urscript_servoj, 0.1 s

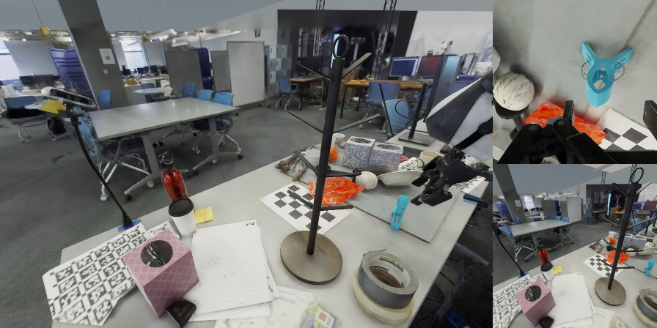R joints 10 13 -22 -141 76 181 -109, 502 -221 149, 43 -18 -89, -29 90 -32, 68. Camera 428 455 517, 71 -54 -46, -63 -78 -5
servoj([0.1667, 0.2330, -0.3904, -2.4540, 1.3306, 3.1549, -1.8967])
rq_move(56)

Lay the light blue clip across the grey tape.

servoj([0.0986, 0.2836, -0.4892, -2.3775, 1.0875, 2.8320, -1.6676])
